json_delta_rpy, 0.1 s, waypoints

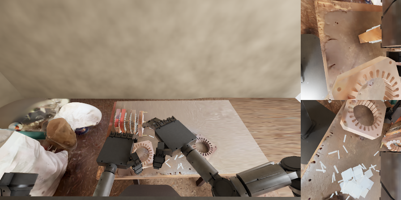R 308 -42 166, -13 14 -98, -96 25 17, 161, tips -100 2 163, -213 -171 120, -191 -196 121, -52 -80 41, -34 -101 42. L 302 90 93, -6 -11 -99, 83 54 -11, 98, tips -103 3 160, -160 143 139, -129 156 145, -47 84 40, -29 104 40. Base. Camera 33 -1 758, 72 0 -70, 0 -100 1

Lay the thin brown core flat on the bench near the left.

{"right": {"position": {"x": -0.5, "y": 0.9, "z": 0.9}, "rotation": {"roll": 0.3, "pitch": 0.1, "yaw": 0.0}, "grip": 0.99, "thumb": {"thumb_x": 0.0, "thumb_y": -0.2, "thumb_z": 0.0}, "index": {"index_x": 0.2, "index_y": 0.2, "index_z": 0.3}, "middle": {"middle_x": 0.2, "middle_y": 0.2, "middle_z": 0.3}, "ring": {"ring_x": -0.3, "ring_y": -0.2, "ring_z": -0.7}, "little": {"little_x": 0.0, "little_y": 0.0, "little_z": 0.1}}, "left": {"position": {"x": -4.0, "y": -0.1, "z": -2.6}, "rotation": {"roll": 1.5, "pitch": -0.4, "yaw": 1.2}, "grip": 0.47, "thumb": {"thumb_x": -0.2, "thumb_y": 0.2, "thumb_z": 0.0}, "index": {"index_x": -0.2, "index_y": 0.2, "index_z": -0.1}, "middle": {"middle_x": -0.7, "middle_y": 0.9, "middle_z": 0.5}, "ring": {"ring_x": -0.2, "ring_y": 0.1, "ring_z": -0.5}, "little": {"little_x": -0.3, "little_y": 0.2, "little_z": -1.0}}}
